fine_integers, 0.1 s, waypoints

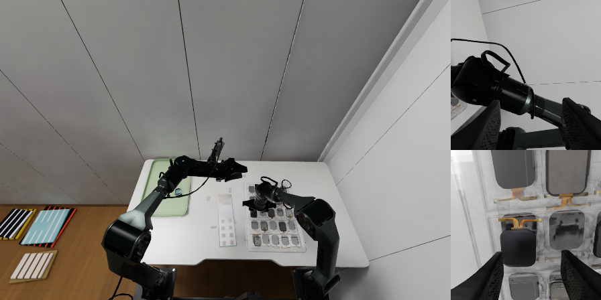R 310 -122 46, 1 0 -100, -6 -100 -1, 48. L 313 -16 395, 12 -95 -28, -13 -29 95, 48. Camera -78 52 977, 65 0 -76, 1 -100 1
31013,-12235,4635,-31353,946,-177,4789,31290,-1572,39548,18597,-409,1997,4768

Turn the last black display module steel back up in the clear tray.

30516,-12331,4117,-31424,1124,114,4757,31295,-1577,39550,18582,-521,2041,4658
